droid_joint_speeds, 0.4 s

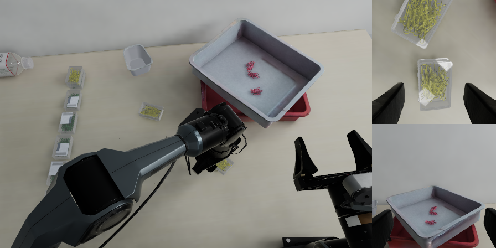R joints 2 1 1 2 2 -2, 189 -295 259, 100 3 3, 3 -100 0, 100. L joints -54 136 -110 6 61 -101, 270 -120 58, 16 -7 -98, 62 -77 16, 62. Camera -3 -4 721, 49 -6 -87, -11 -99 1

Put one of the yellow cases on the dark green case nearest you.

[0.00, 0.00, 0.00, 0.00, 0.00, 0.00, 0.00, -0.01, 0.08, -0.17, 0.00, 0.08, -0.02, 0.38]
